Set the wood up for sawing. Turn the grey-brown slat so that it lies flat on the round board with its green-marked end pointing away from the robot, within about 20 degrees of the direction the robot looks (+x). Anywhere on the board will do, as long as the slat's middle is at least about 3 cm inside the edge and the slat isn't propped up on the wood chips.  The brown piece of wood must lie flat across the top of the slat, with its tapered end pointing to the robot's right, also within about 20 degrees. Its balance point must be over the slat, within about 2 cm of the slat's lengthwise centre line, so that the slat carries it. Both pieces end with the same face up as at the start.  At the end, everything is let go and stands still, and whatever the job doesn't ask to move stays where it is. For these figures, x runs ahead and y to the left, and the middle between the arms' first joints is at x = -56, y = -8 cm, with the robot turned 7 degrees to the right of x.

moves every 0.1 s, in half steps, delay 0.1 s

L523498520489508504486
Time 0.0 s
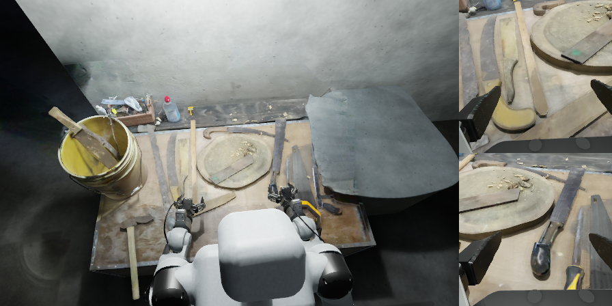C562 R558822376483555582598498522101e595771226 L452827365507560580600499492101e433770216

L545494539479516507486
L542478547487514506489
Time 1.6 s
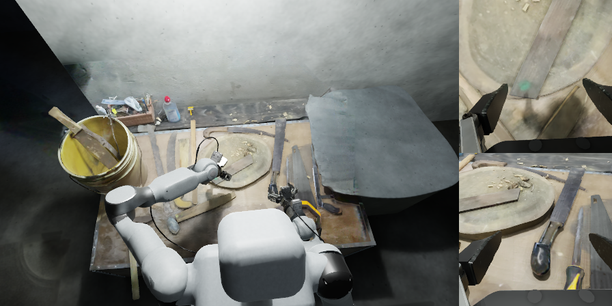C562 R558822376483555582598498522101e595771226 L491829395517595527586499449087e410722324

L522508546490518511500e585410581
L509510550494520513500
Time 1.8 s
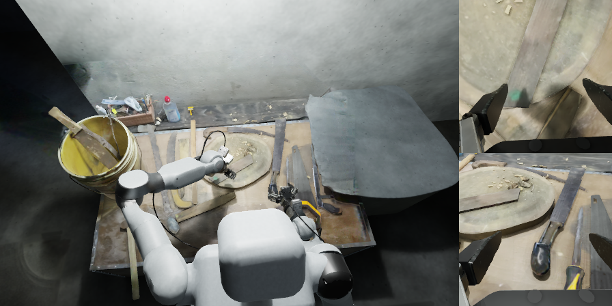C562 R558822376483555582598498522101e595771226 L496829399516596522581499442087e419714332

L518524539490524511500
L517514535495520509500
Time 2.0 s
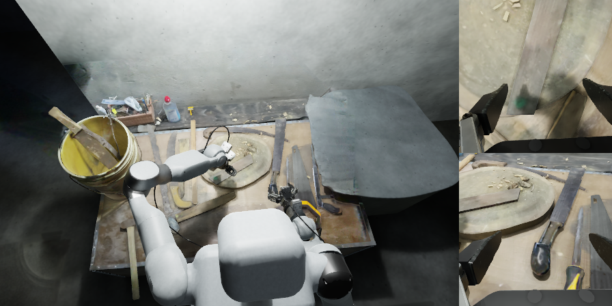C562 R558822376483555582598498522101e595771226 L499832401516597516575498434087e428709337

L502516531497518508500e573470527
L504520525497520508500e571482523
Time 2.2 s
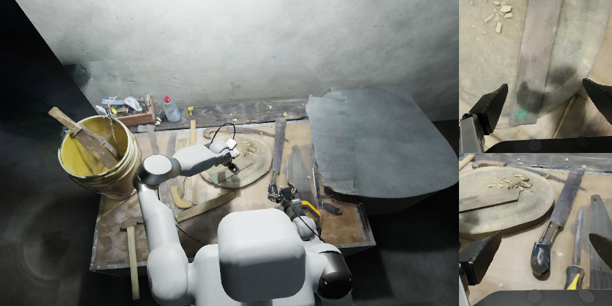C562 R558822376483555582598498522101e595771226 L500833403515598514572498431087e434706340

L505520523497520508500
L501514518499512504500
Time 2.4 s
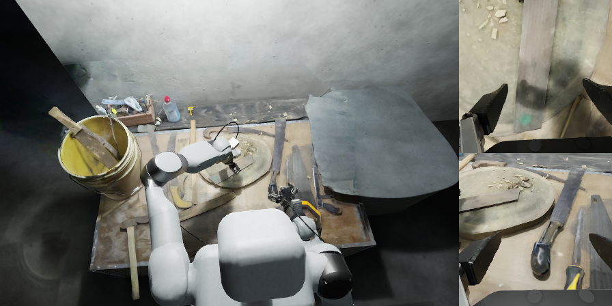C562 R558822376483555582598498522101e595771226 L502835405514598511567499425087e441705342

L498514514499510504500
L501516504497512504500e537498508
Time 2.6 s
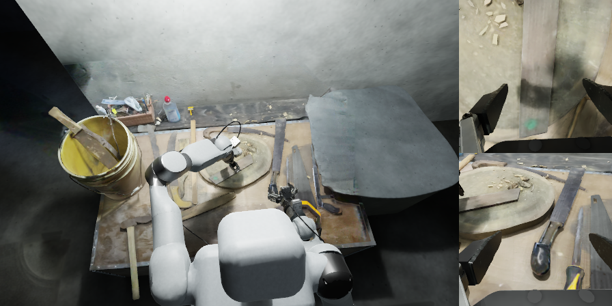C562 R558822376483555582598498522101e595771226 L502836407513599509562499422087e445705343

L505516505500512502500e538498506
L497514508499512504500
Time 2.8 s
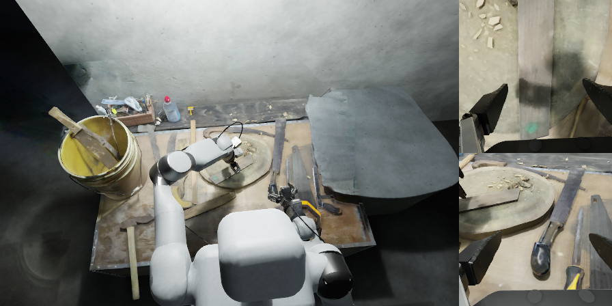C562 R558822376483555582598498522101e595771226 L503838407513599508559499419087e449705344

L497514508499512504500
L501514506500512502500
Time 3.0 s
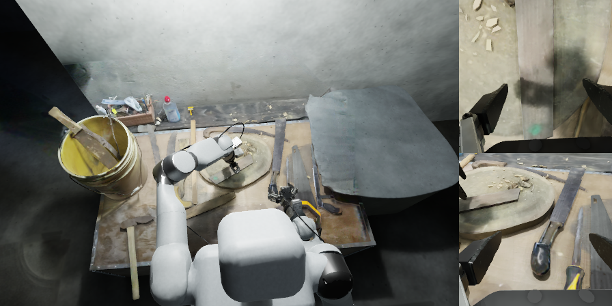C562 R558822376483555582598498522101e595771226 L503839408512599508555499417087e451706344

L500510502498506502500
L497504504
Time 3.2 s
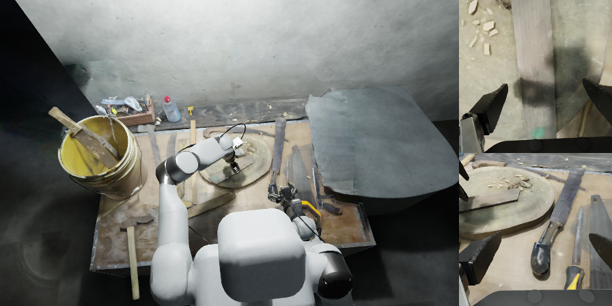C562 R558822376483555582598498522101e595771226 L503840408512599507553499415087e453707344

hold
hold
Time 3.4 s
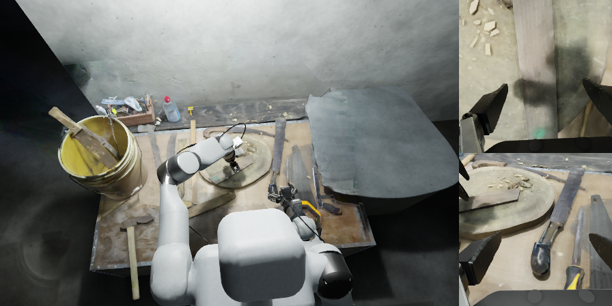C562 R558822376483555582598498522101e595771226 L503840409512599506553499415087e453707344

L498504498
L498504498
L500502498
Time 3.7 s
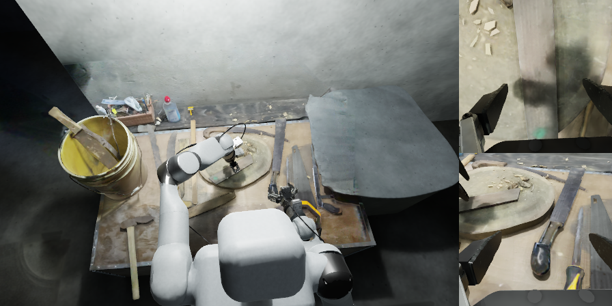C562 R558822376483555582598498522101e595771226 L503840408512599506553499415087e454707344

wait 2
L501518506
L501532510500500502500
